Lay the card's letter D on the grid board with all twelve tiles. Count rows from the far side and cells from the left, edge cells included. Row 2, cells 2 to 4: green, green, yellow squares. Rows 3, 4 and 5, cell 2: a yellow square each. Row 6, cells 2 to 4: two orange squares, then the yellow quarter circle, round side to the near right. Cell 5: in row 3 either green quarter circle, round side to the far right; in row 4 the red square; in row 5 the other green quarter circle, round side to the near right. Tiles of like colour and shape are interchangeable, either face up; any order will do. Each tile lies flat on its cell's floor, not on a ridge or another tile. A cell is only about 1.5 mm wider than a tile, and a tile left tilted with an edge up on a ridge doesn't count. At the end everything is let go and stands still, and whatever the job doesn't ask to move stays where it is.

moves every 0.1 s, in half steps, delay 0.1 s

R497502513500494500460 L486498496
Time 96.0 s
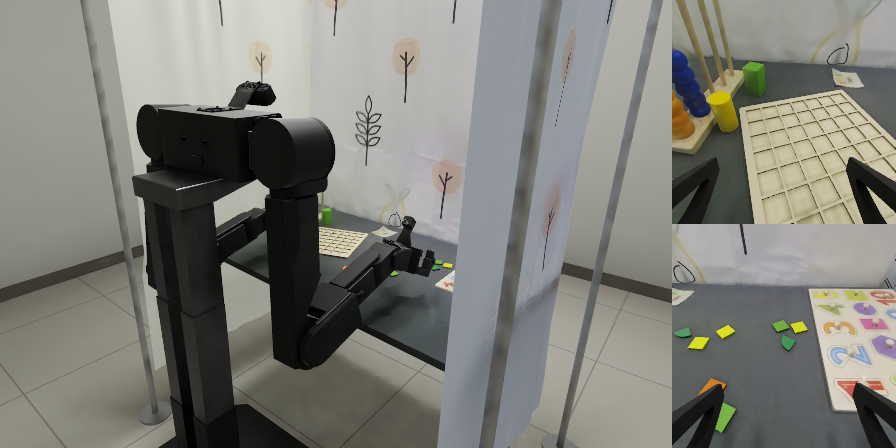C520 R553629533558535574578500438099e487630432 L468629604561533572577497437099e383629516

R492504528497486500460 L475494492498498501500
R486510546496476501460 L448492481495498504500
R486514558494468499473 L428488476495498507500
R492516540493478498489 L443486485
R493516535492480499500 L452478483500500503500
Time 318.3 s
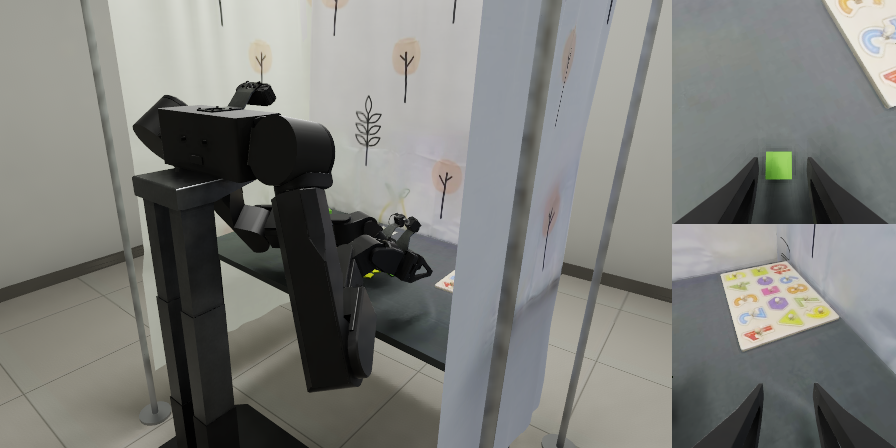C520 R552621496579545541546500411038e505617406 L540640545555578529547499412037e443608554

L504498505
L504496505
L504496505
L505496506
L505496506
L505496506
L505496506
L504496505
L504496505
L504496502
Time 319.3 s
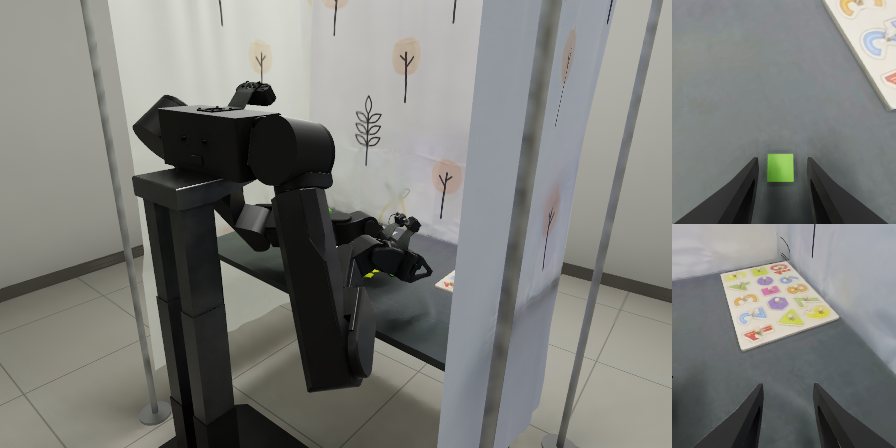C520 R552621496579545541546500411038e505617406 L540639545555578529547500412037e444607554

L503496500
L503496500
L503496500
L503496500
L504496502
L503496500
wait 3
Le509480521
Le516466531
L502492512507502499500
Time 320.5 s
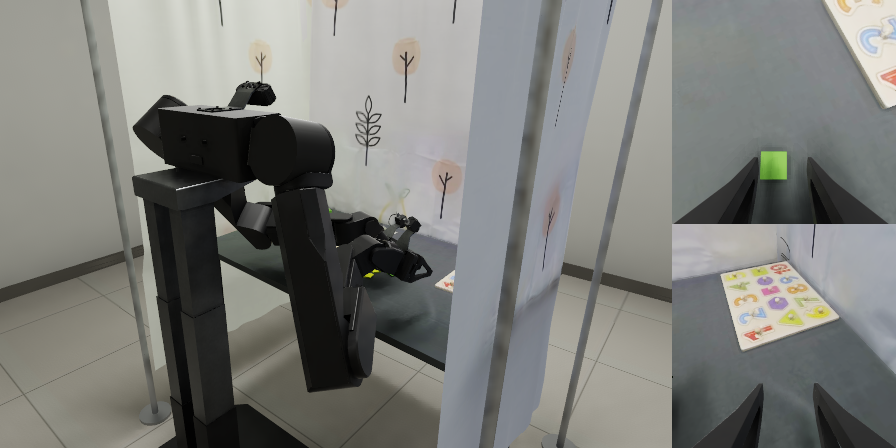C520 R552621496579545541546500411038e505617406 L541640543555579528547498412037e445606555

L496498517
L489508512
L489508512
L491508511
L491508511
L491508511
L491508511
L491508511
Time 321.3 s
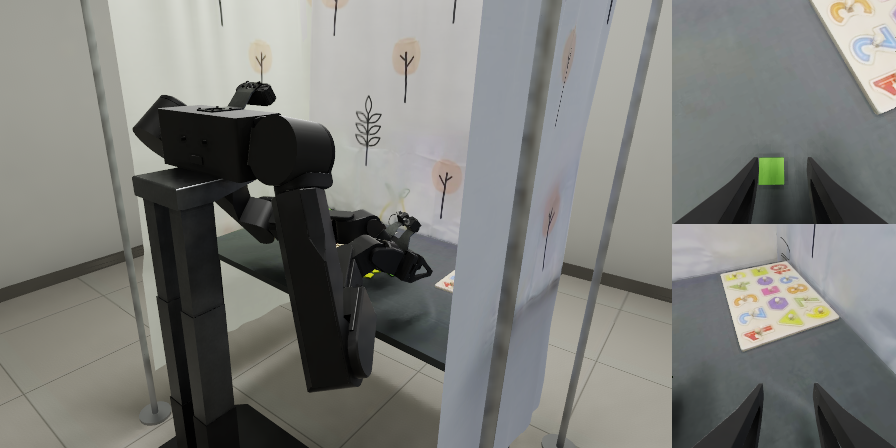C520 R552621496579545541546500411038e505617406 L542638544556578529547499411037e448603558

L491506508
L496504501
hold
hold
L506498501502502496500
L511498504505502491500
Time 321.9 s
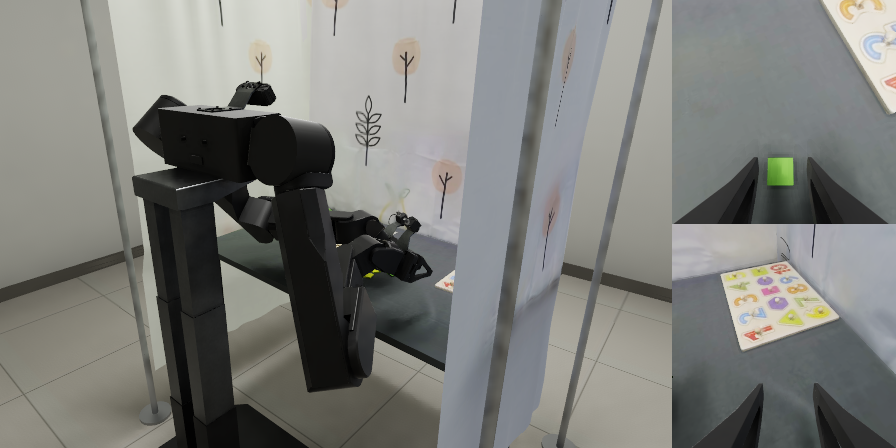C520 R552621496579545541546500411038e505617406 L542639545556578530547500412037e447603558

L517502512511502485500
L519506513512502483500
L506518508505498493500
L495528504
L498526501
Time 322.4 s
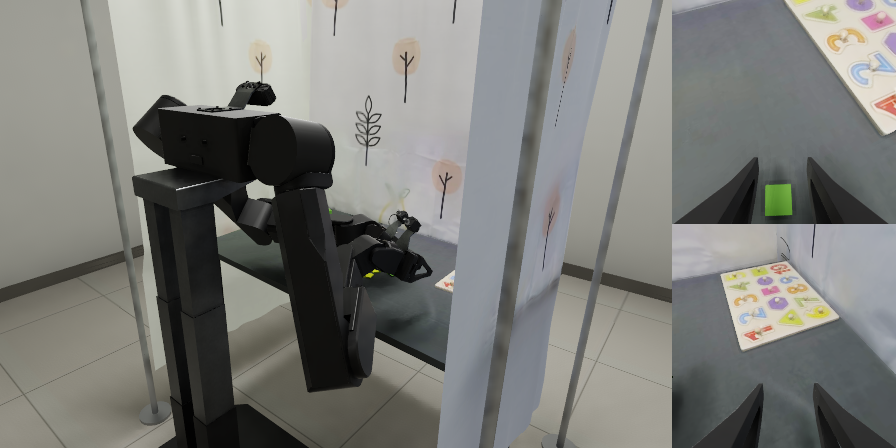C520 R552621496579545541546500411038e505617406 L546637547565568534545502410037e446604557

L497528500
L496528498
L493524495495498504500
L491522492494498508500e504496502
L489520491492498509500e505494503
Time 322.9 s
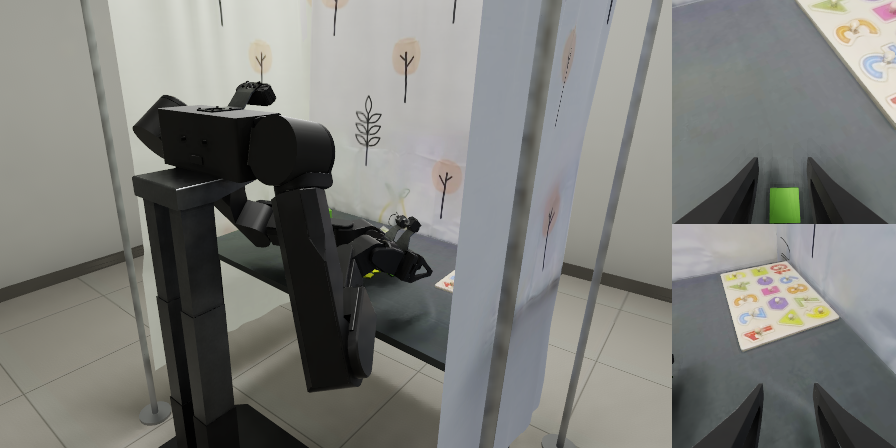C520 R552621496579545541546500411038e505617406 L545642548564569535546502411037e445605557

L496508495
L504498502
L504498502
L504498502
L504498502
L504498502
L503498503
L503498503
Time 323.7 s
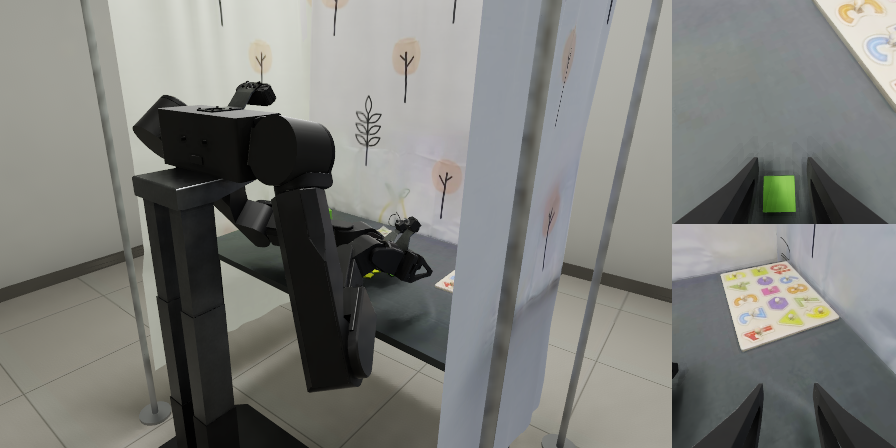C520 R552621496579545541546500411038e505617406 L544644547562571533546502411037e445605557

hold
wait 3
L496504498497498503500
L490508498495498507500
L491508495495498507500
L492508496494498505500
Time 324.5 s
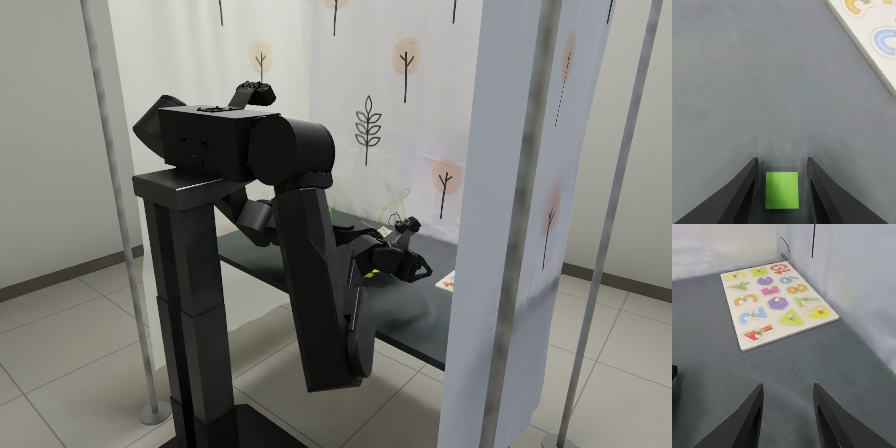C520 R552621496579545541546500411038e505617406 L543645547559574532547502412037e446605557

L493508495495498504500
L492506496497498505500
L492506494497500505500
L495506494495500504500
L495506494497500503480
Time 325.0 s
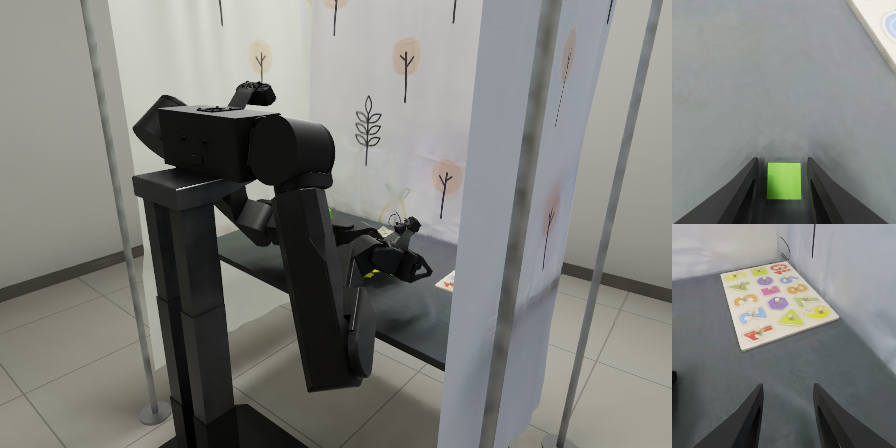C520 R552621496579545541546500411038e505617406 L541647546555578531548501412037e446604557

L495506494498500501480
L495504497498500501490
L496506495498500501495e501498504
L496504495498500501495
L498504494500502500495
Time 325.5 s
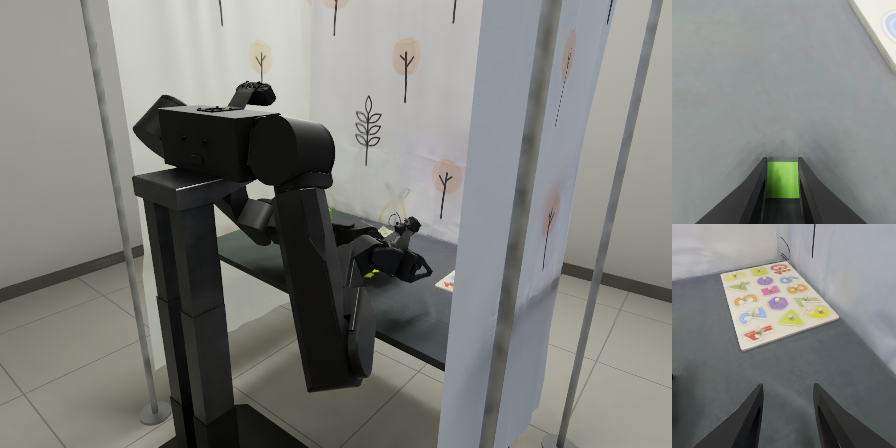C520 R552621496579545541546500411038e505617406 L541647546555578530548500412023e446604557

L504496499503502495505
L510490502508502491500
L516480510513502484500
L523470515518504477500
L513470534519498476500
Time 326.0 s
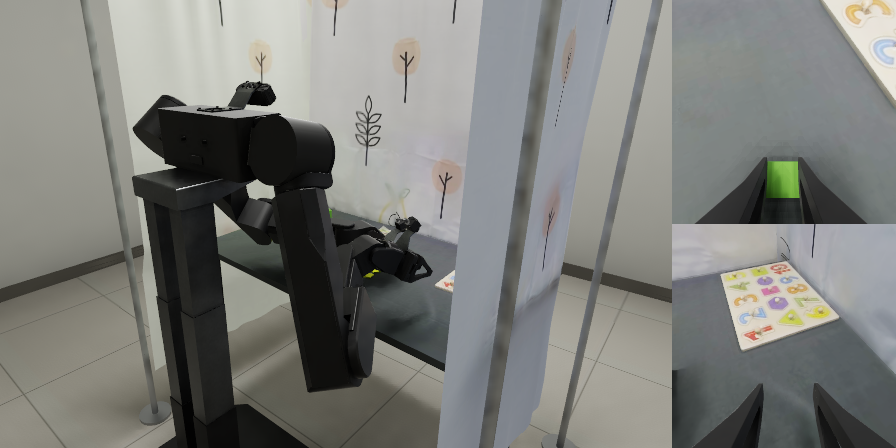C520 R552621496579545541546500411038e505617406 L544643548562570534547501412023e446604558

L501472554519492476500
L478490570513486487500
L463504578506482495500
L464506569505484496500
L462506563503484495500
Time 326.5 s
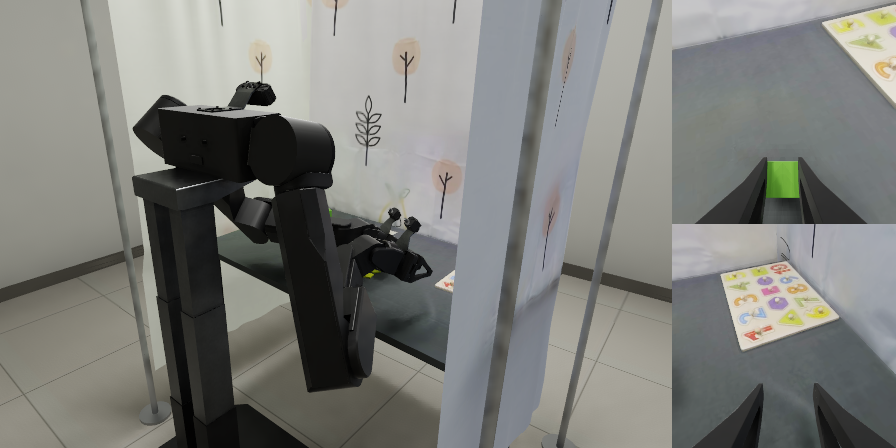C520 R552621496579545541546500411038e505617406 L544637562567556548555506417023e442604561

L458506561503484495500
L454512557503486497500
L451512557503486497500
L451508557503484497500
L454508554503484497500
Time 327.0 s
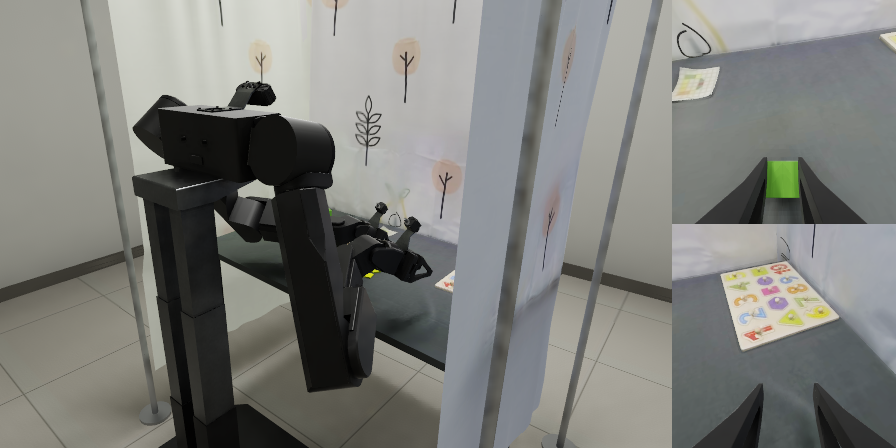C520 R552621496579545541546500411038e505617406 L536637579562551559566508425023e436605565

L451508554503486497500
L447510555502484499500
L444512555503484500500
L446510550503484500500
L444510549502484499500
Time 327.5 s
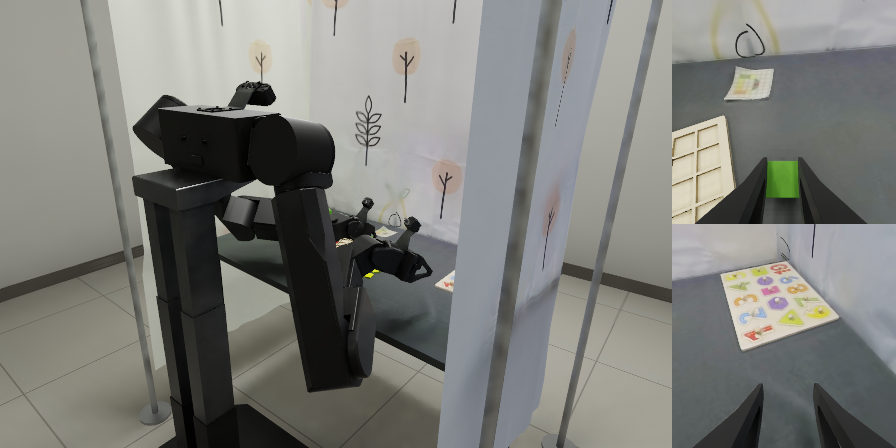C520 R552621496579545541546500411038e505617406 L526637593554548569575509435023e429605568

L443510547502486499500
L439510548501486502500
L436510548501484502500
L441508544502484499500
L439510543500486500500
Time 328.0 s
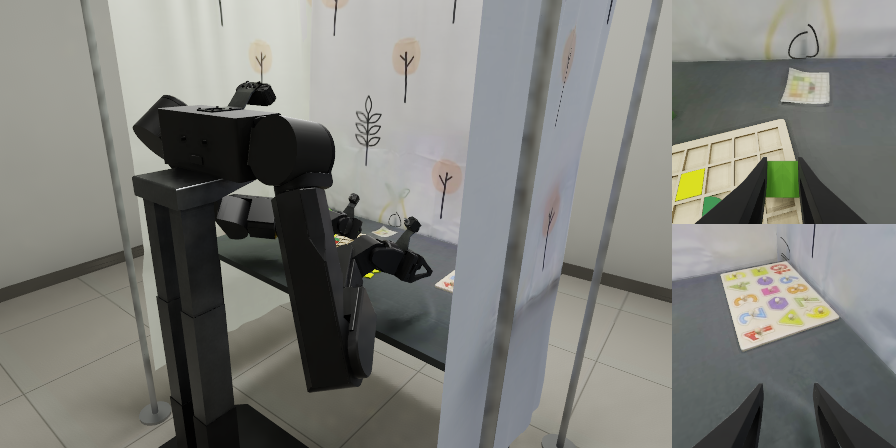C520 R552621496579545541546500411038e505617406 L514637607544545577583511446023e422605572

L435512541498486501500
L435508544500484500500
L434510542498484501500
L437512534498486501500
L442512530498488501500
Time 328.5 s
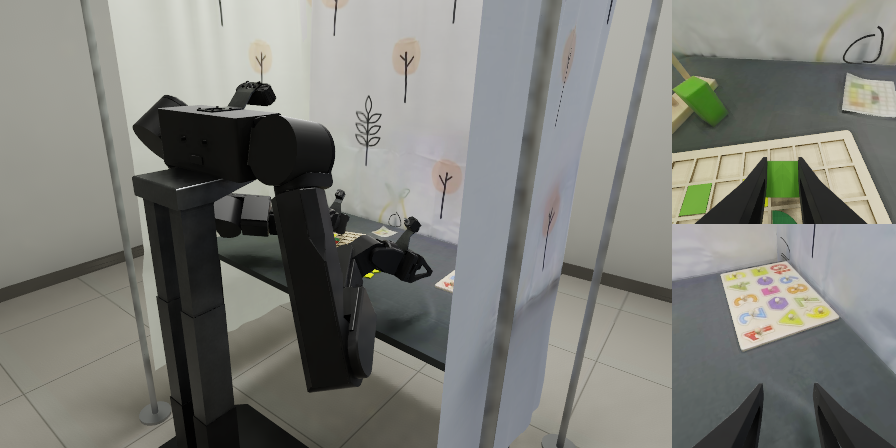C520 R552621496579545541546500411038e505617406 L501636619534544583590512457023e415604574

L454512520496490501500
L462514511496492501500
L467514507493494501500
L467518504493494501500
L470514504496494501500
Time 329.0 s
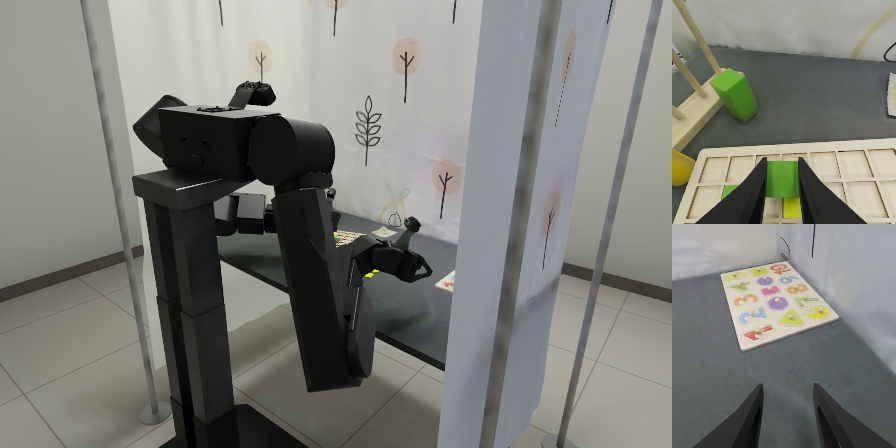C520 R552621496579545541546500411038e505617406 L493637624527547584592512464023e411604575

L474516501494496502500
L474516501494496502500
L476510502
L482516497494498499500
L484522490490498501500
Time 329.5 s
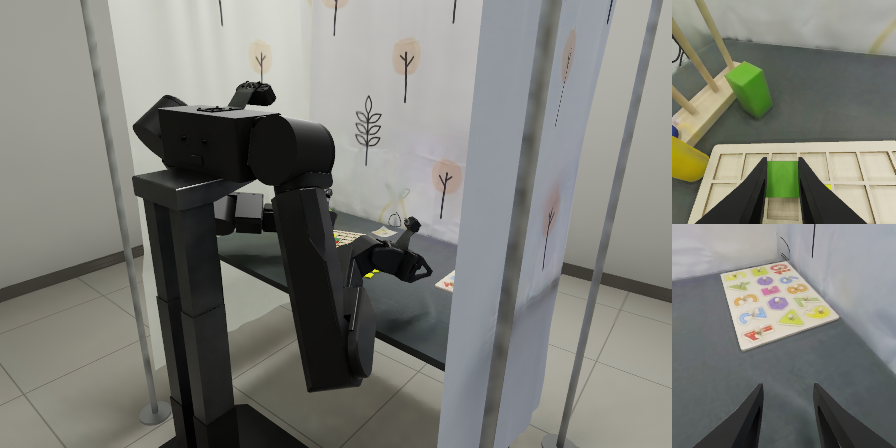C520 R552621496579545541546500411038e505617406 L489638626524549584593512466023e409604576

L485518489493500501500
L489514491
L489510493
L488510495
L488510495
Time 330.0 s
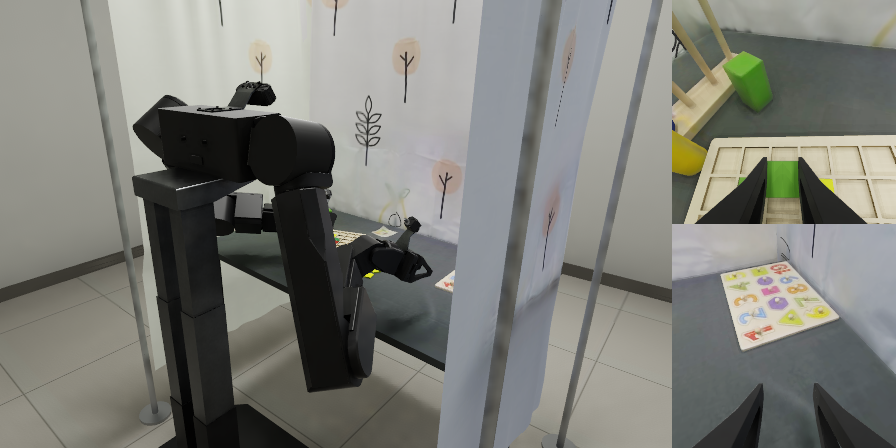C520 R552621496579545541546500411038e505617406 L489640625524552582594511466023e409604576

L488510495
L488510495
L491508495
L496502498
hold
hold
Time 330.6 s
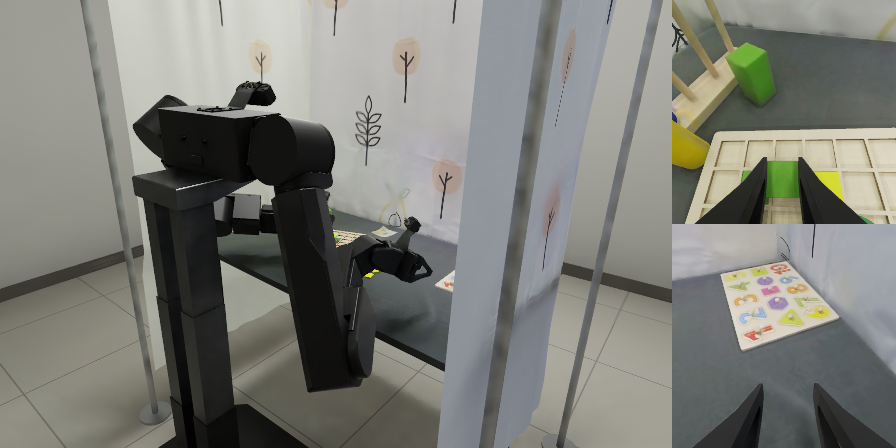C520 R552621496579545541546500411038e505617406 L487641625523553582594511466023e407604575

L497506497496498501500
L498510494491498502500
L499508496
L502504496
L503506495496502501500
L502508493
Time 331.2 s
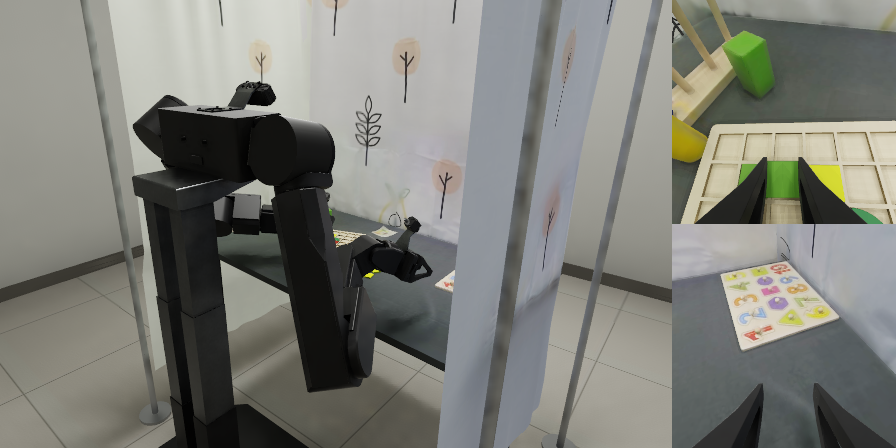C520 R552621496579545541546500411038e505617406 L487643624522556580594510466023e407604575

L502506496496500501500
L505502496498502501500
L510500497500504500500
L509500498
L504500499
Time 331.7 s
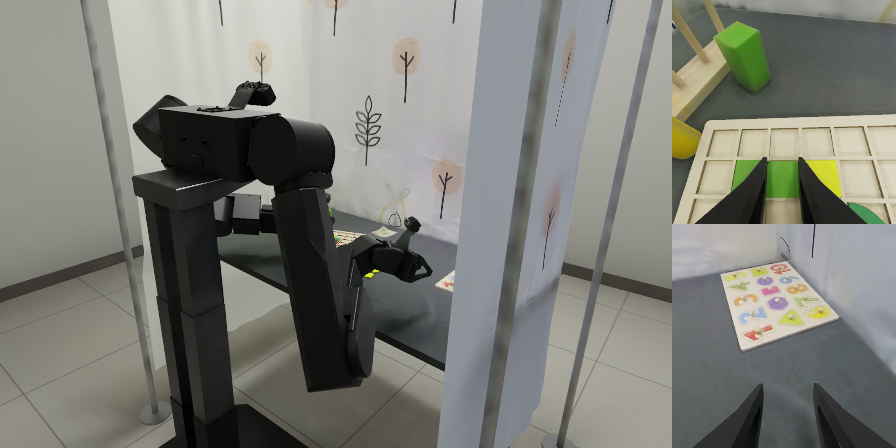C520 R552621496579545541546500411038e505617406 L488644623523558578593510465023e407604575

L504500499
L504500499
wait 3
L504498499
hold
hold
L502500499500500500514
L502500499500500500508
hold
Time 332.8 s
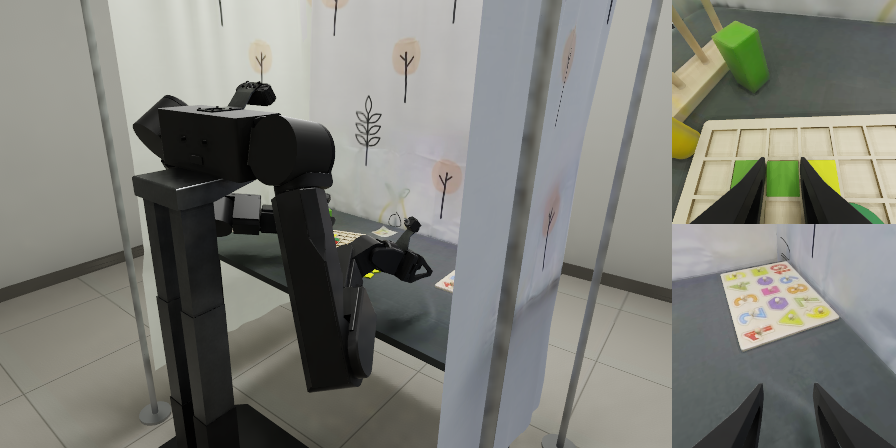C520 R552621496579545541546500411038e505617406 L488644623523558578593510465029e407604575

hold
hold
hold
L503494503504502499500
L502490506507502499500
L504486507509502498507
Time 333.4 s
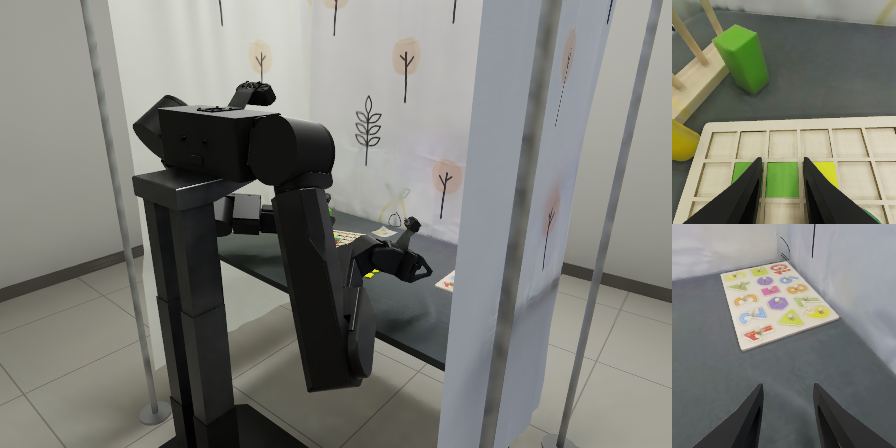C520 R552621496579545541546500411038e505617406 L488644623524557578593510464031e407604575

L505482509512502498507
L506480508513502497500
L509478508515504496500
L528482487509516498500
L545486470506526501500
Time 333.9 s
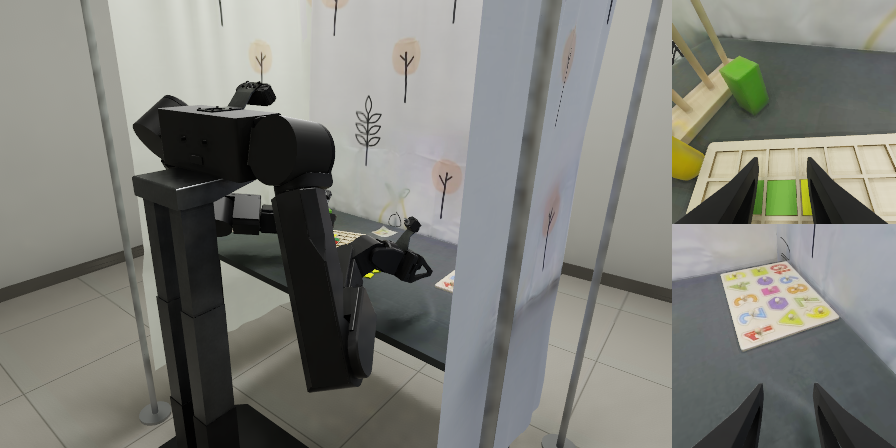C520 R552621496579545541546500411038e505617406 L490640625528549583592511462037e407604575

L557486455503534500500
L554490452500534500500
L529486476500520500500
L529486476500520500500
L543486467501530502500
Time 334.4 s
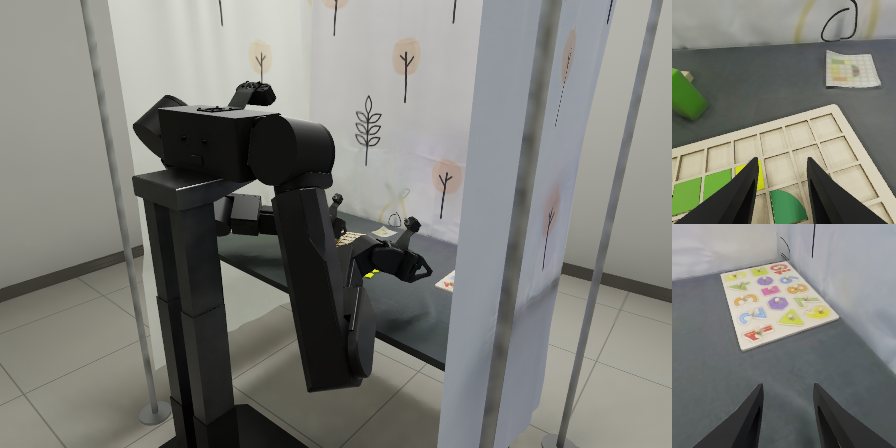C520 R552621496579545541546500411038e505617406 L502640614547550573579512440037e408604576

L532486473503522500500
L530486470500520500500
L538488458498528501500
L530484470502520499500
L527484470502520499500
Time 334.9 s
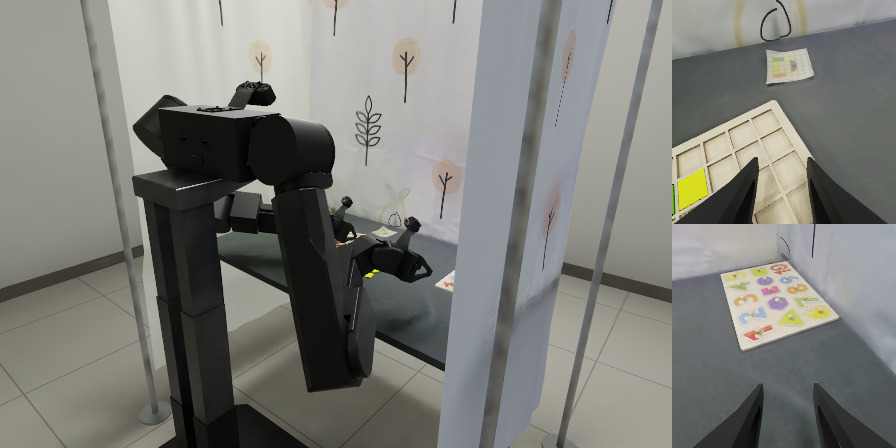C520 R552621496579545541546500411038e505617406 L511640603561552559564512424037e409602577

L535490455501530502500
L526486468501522502500
L524484470503520500500
L531486456501528502500
L523490465500520500500
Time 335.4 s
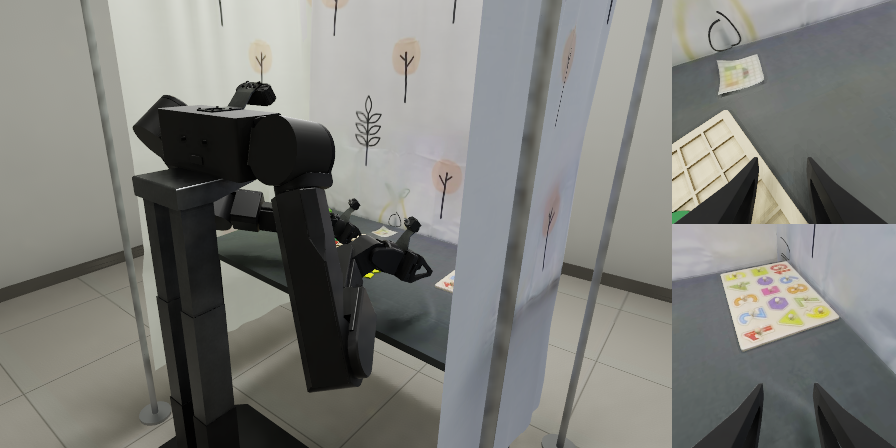C520 R552621496579545541546500411038e505617406 L518640593571554545546512412037e410600579

L523486465502522499500
L530490449501530502500
L520488468503520500500
L522486464502520499500
L528488443500530500500
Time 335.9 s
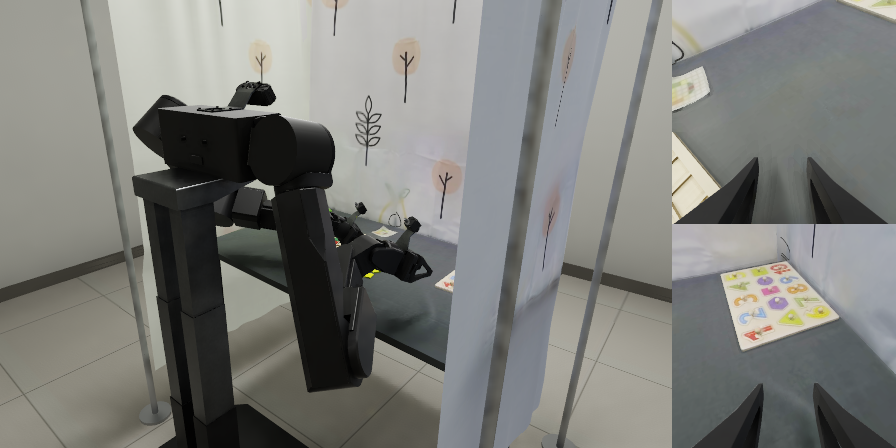C520 R552621496579545541546500411038e505617406 L523640582578555529527512404037e412598581

L519488461500522500500
L519486461502522499500
L522488442502530499500
L523490431501534502500
L525488427500536500500
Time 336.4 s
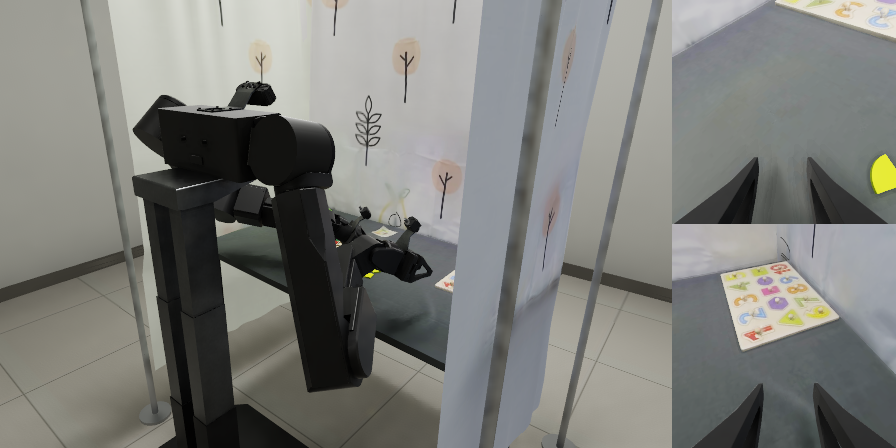C520 R552621496579545541546500411038e505617406 L527640569582557509503512401037e414595582

L524484425502536499500
L519488429500536500500
L514492429500536500500
L513494437503532500500
L509496464502520499500
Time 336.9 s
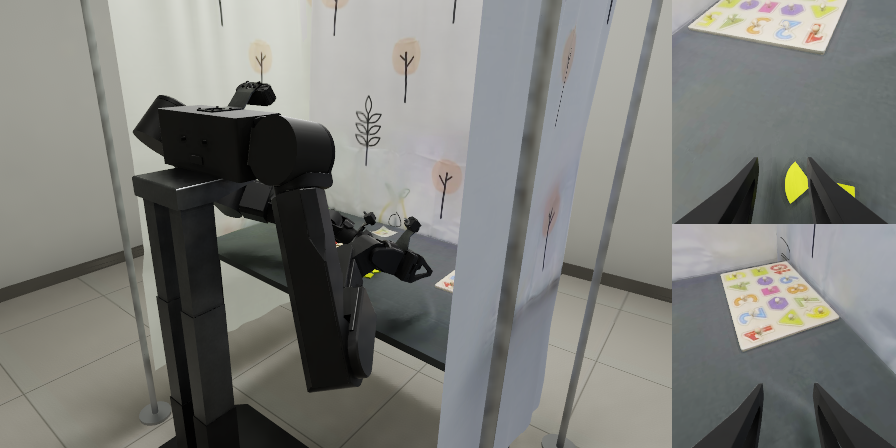C520 R552621496579545541546500411038e505617406 L529639549580557481470511405037e420592583

L508496470500518500500
L504500468501520502500
L507496465501520502500
L509494477503512500500
L504502492502506506500
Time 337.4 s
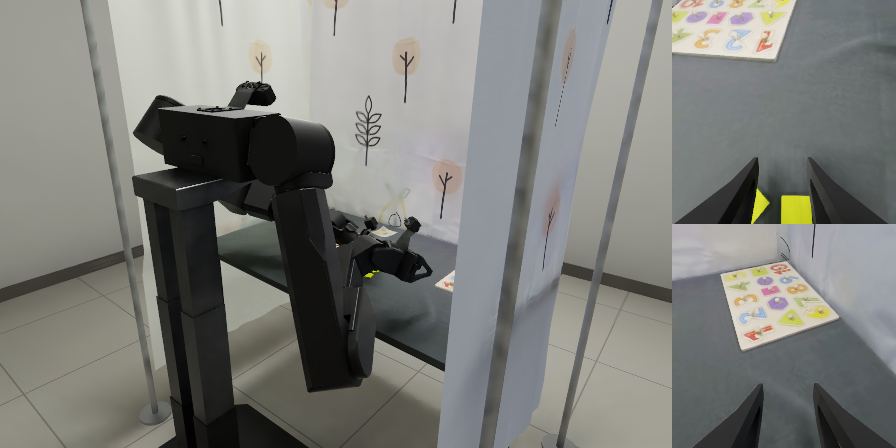C520 R552621496579545541546500411038e505617406 L529639539574558467453509412037e424590584

L496510495505506512500
L497510497505504512500
L501506494504504507500
L502502496504504505500
L501506502504502507500
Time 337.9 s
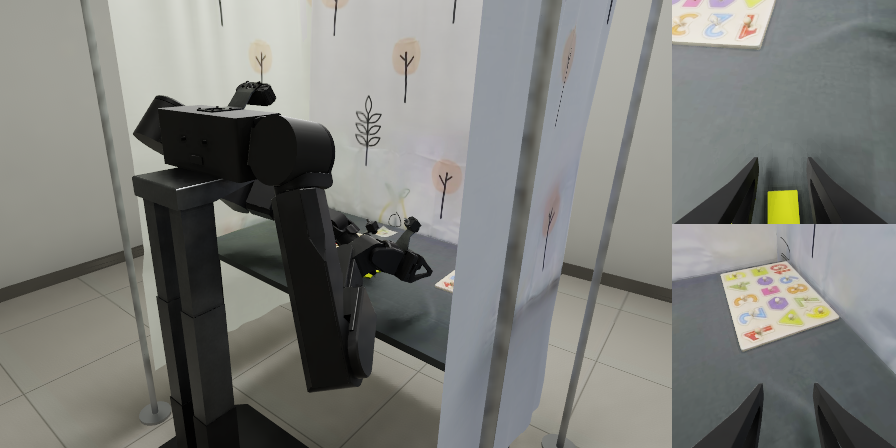C520 R552621496579545541546500411038e505617406 L527642537568565465449507414037e426589584

L499504506504500507500
L501504507504498507500
L501502504
L505498503
L505496503
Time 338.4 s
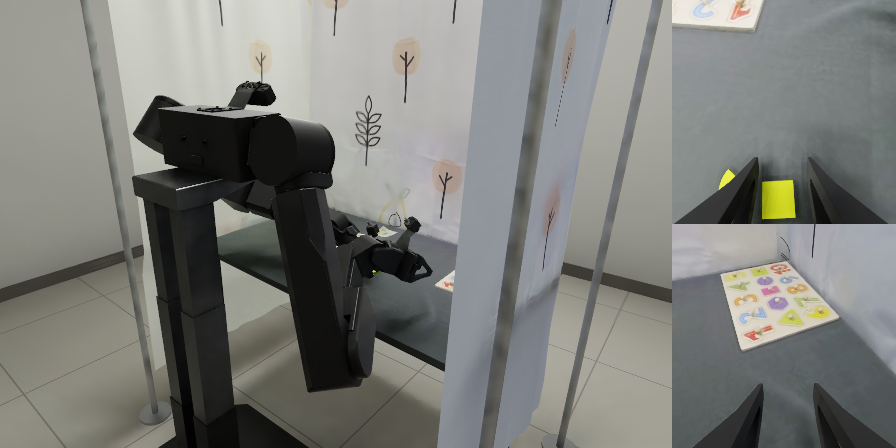C520 R552621496579545541546500411038e505617406 L525644538564569466449505414037e427588584

L507496502
L507496502
L507496502
L507496502
L507496502
L507496502
L504498502
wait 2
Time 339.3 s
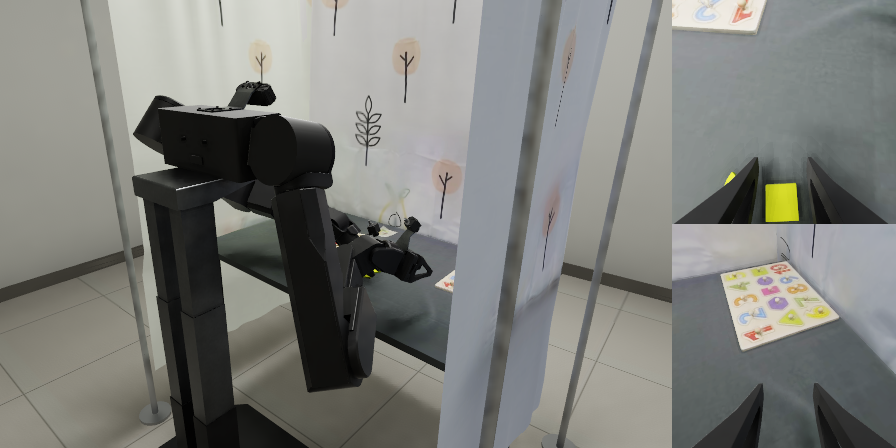C520 R552621496579545541546500411038e505617406 L526644538564569467449506414037e427588584

hold
L494506505502498506500
L489512509503494513500
L491510508502494512500
L493506504501496507500
L493504504499498508500
L493504501499498508500
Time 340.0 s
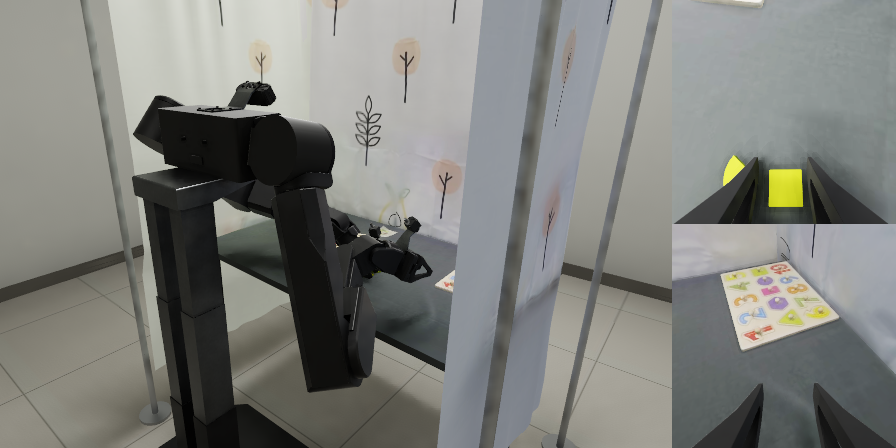C520 R552621496579545541546500411038e505617406 L524646540559575471453503412037e427588584

L493504504501498507500
L491508502499498506500
L493506501499498506480
L494506499500498503480
L495506497498500501490
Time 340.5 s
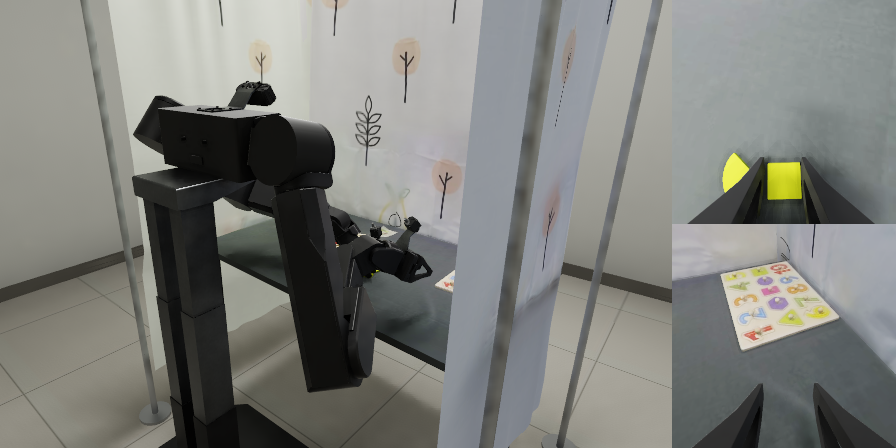C520 R552621496579545541546500411038e505617406 L523647541556578472454501411025e428587584

L495506497498500501495
L496506498500500500495
L496506498500500500495
L501498494496502495505
L508492491495502488500
L518482490493502480500
L524474485493504472500
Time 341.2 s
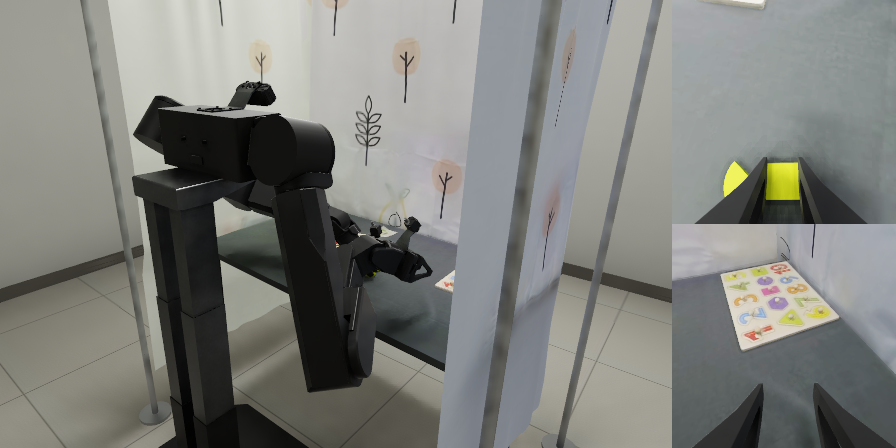C520 R552621496579545541546500411038e505617406 L525645540560574469453502412023e428587584

L525470502494496471500
L520470512493488472500
L504488536496476483500
L488502554498468494500
L477508569497466497500
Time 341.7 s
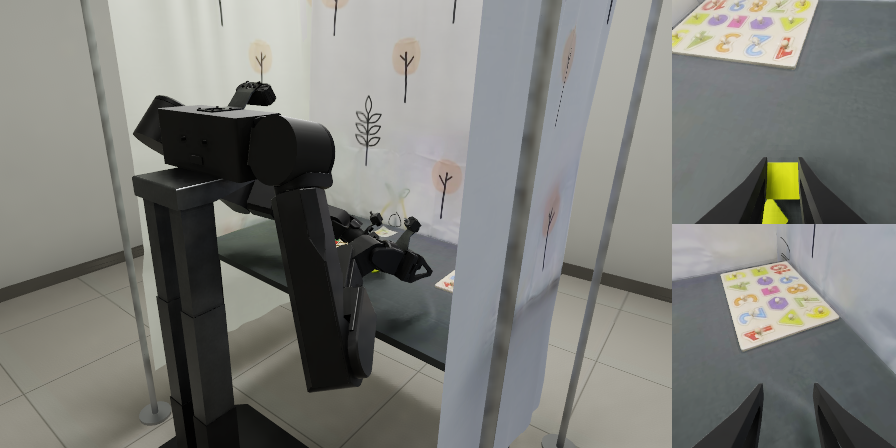C520 R552621496579545541546500411038e505617406 L533637544578558476464510407023e425589583

L475506573500464497500
L472506570500464497500
L470504561497466497500
L466506565499466498500
L463506568500464497500
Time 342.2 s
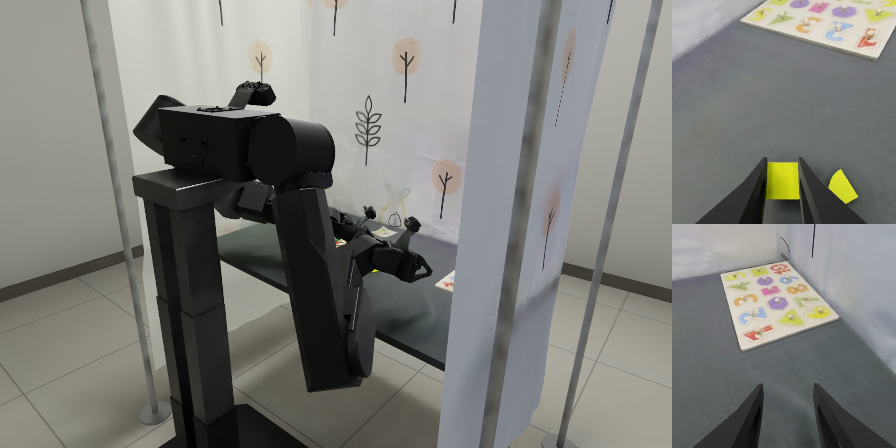C520 R552621496579545541546500411038e505617406 L530637563583555503495512401023e418593583

L471506540499478498500
L469508534497480500500
L464504551499472498500
L468506540500480500500
L461510540500478500500
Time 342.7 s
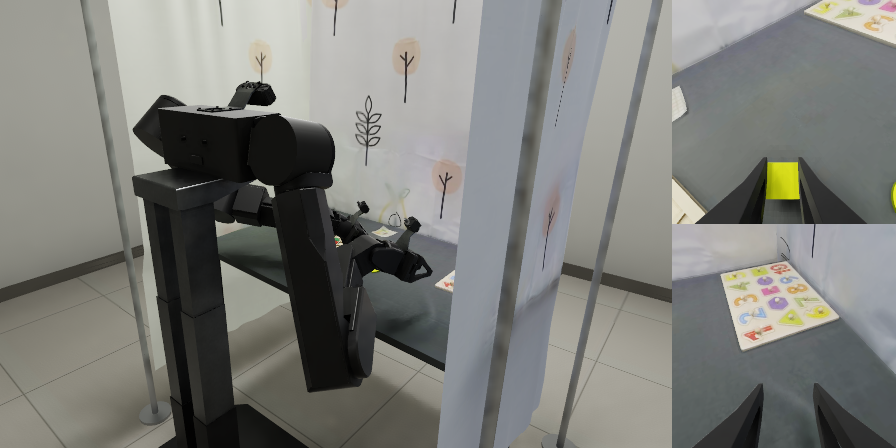C520 R552621496579545541546500411038e505617406 L525637577581554524519513403023e413596582

L457506554500470497500
L463510536499480498500
L457510539500478500500
L450506552499470498500
L460508536497480500500
